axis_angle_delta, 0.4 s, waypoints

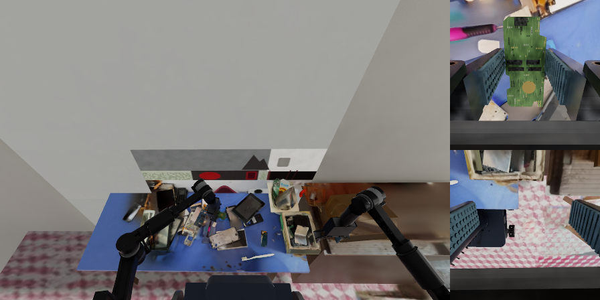R 322 -433 255, 0 2 -100, 2 -100 -2, 84. L 544 101 83, 24 -4 -97, 92 -30 25, 41. Camera -53 25 1278, 69 2 -72, 1 -100 -2

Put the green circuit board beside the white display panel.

right position: 0.0 0.0 0.0; rotation: -0.25 -0.33 -0.91 0.1
left position: 10.9 -1.7 -1.1; rotation: -0.35 -0.93 -0.11 10.7; gripper: 3.7
